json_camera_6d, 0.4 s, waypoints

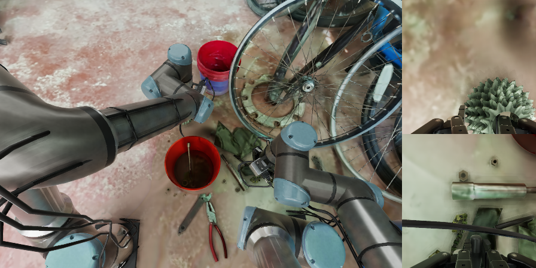R 230 133 720, -2 42 91, -52 -78 35, 17. L -74 -118 849, -3 42 91, -30 86 -41, 38. Camera 766, 2 -41 -91
{"right": {"position": [0.230, 0.133, 0.720], "rotation": [-0.856, 0.461, -0.233, -0.516, -0.782, 0.348], "gripper": 0.017}, "left": {"position": [-0.074, -0.118, 0.849], "rotation": [0.955, 0.281, -0.098, -0.296, 0.863, -0.409], "gripper": 0.038}}

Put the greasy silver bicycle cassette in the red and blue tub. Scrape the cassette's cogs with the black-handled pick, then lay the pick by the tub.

{"right": {"position": [0.230, 0.133, 0.720], "rotation": [-0.852, 0.467, -0.236, -0.522, -0.779, 0.347], "gripper": 0.000}, "left": {"position": [-0.071, -0.122, 0.846], "rotation": [0.955, 0.279, -0.104, -0.297, 0.868, -0.398], "gripper": 0.000}}
